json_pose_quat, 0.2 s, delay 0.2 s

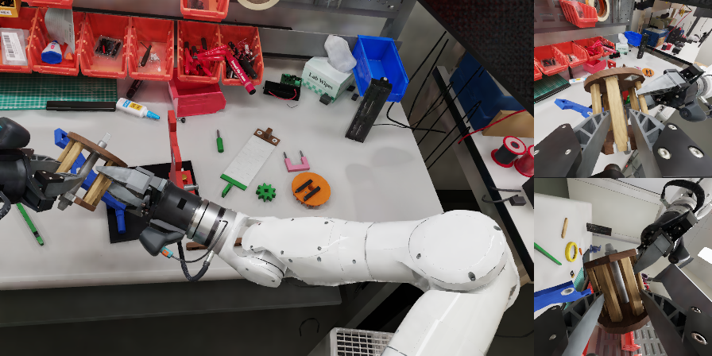R 426 137 235, 29 95 14, -21 -8 98, 50. L 407 189 247, 54 -59 -60, -66 -74 12, 22. Camera -15 -8 858, 60 -15 -79, 0 -98 18
{"right": {"position": [0.426, 0.137, 0.235], "rotation": [0.175, 0.040, 0.654, 0.734], "gripper": 0.050}, "left": {"position": [0.407, 0.189, 0.247], "rotation": [0.211, 0.844, -0.293, 0.396], "gripper": 0.022}}

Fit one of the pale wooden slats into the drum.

{"right": {"position": [0.421, 0.145, 0.245], "rotation": [0.186, 0.067, 0.644, 0.739], "gripper": 0.006}, "left": {"position": [0.401, 0.218, 0.222], "rotation": [0.196, 0.861, -0.290, 0.370], "gripper": 0.021}}
